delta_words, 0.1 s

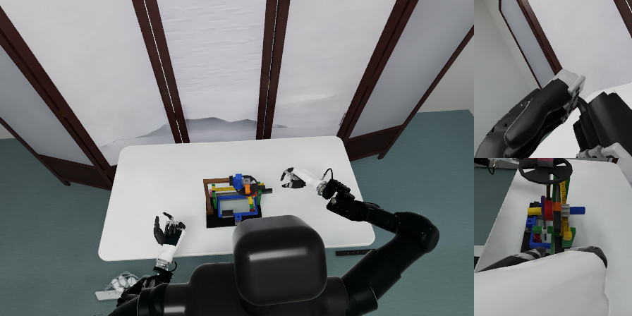R 173 985 562, -83 56 -5, -9 -5 99, 20, tips -18 142 184, -14 179 188, -25 143 149, -46 148 144, -68 151 138. L -303 1016 438, -59 -34 73, 57 46 68, 26, tips 44 118 189, 45 184 194, 49 130 149, 69 134 140, 89 138 129. Camera 1182, -1 82 57, 100 1 0

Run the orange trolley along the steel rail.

R right 8 up 2 tipaway 0 open 7t500500500i500500500 L right 0 tipaway 0 open 5t500500500i500500500m500500500
